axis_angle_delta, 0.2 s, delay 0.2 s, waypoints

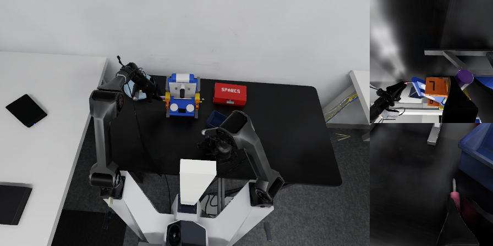R 276 -106 18, 70 18 -69, 24 -97 -1, 15. L 456 160 111, 1 -53 -85, 100 1 0, 20. Camera -150 14 988, 46 1 -89, 5 -100 2

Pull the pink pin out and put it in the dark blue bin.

right position: -0.6 -0.1 1.0; rotation: 0.18 0.73 -0.66 1.0; gripper: 2.9
left position: 0.0 0.0 0.0; rotation: 0.03 -0.89 0.46 0.5; gripper: 0.8
